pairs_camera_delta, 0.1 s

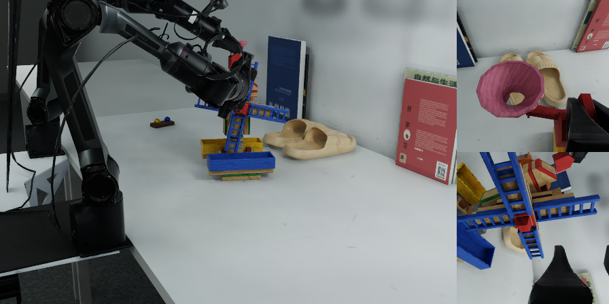R 33 -145 1119, 27 -14 95, 38 -89 -24, 40. L 23 -272 1366, 82 45 34, 25 25 -94, 8. Camera 451, 1 -95 -30

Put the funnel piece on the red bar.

R: position x=+0 y=+0 z=+0 rotation rx=+0.0 ry=+0.0 rz=-0.1 grip=-1 | L: position x=-1 y=-5 z=-40 rotation rx=+2.9 ry=-1.7 rz=-1.4 grip=-8
